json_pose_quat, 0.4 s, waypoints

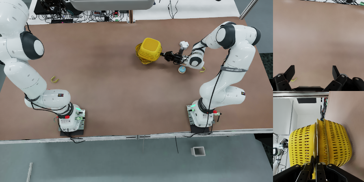R 474 -245 115, 38 93 -2, -1 -2 -100, 7. L 630 534 432, 4 -2 -100, 8 -100 2, 88. Camera -303 -4 1197, 37 -1 -93, -3 -100 -1
{"right": {"position": [0.474, -0.245, 0.115], "rotation": [0.687, -0.701, 0.137, -0.134], "gripper": 0.007}, "left": {"position": [0.630, 0.534, 0.432], "rotation": [0.011, 0.999, 0.039, 0.021], "gripper": 0.088}}

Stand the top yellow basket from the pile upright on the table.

{"right": {"position": [0.472, -0.243, 0.163], "rotation": [0.688, -0.700, 0.139, -0.131], "gripper": 0.000}}
